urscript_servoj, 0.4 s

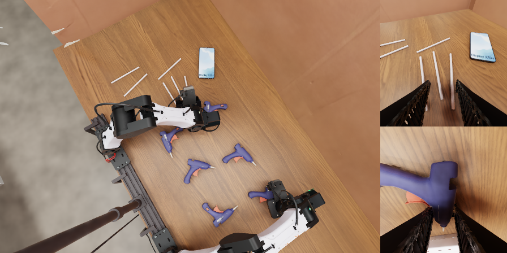R joints -7 139 114 -68 0 -80, 457 -306 15, -1 -1 -100, 96 -27 -1, 31. L joints -20 118 70 -42 -57 -90, 377 272 55, 26 79 -55, 95 -32 -2, 44. Camera 218 -18 999, 11 17 -98, 85 -52 1
servoj([-0.1136, 2.4330, 1.9980, -1.1945, 0.0006, -1.4013]) # right
rq_move(168) # right
servoj([-0.3428, 2.0621, 1.2213, -0.7406, -0.9986, -1.5679]) # left
rq_move(128) # left

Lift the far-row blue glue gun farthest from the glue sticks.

servoj([-0.1250, 2.4474, 1.9957, -1.1820, -0.0091, -1.4390]) # right
rq_move(255) # right
rq_move(131) # left
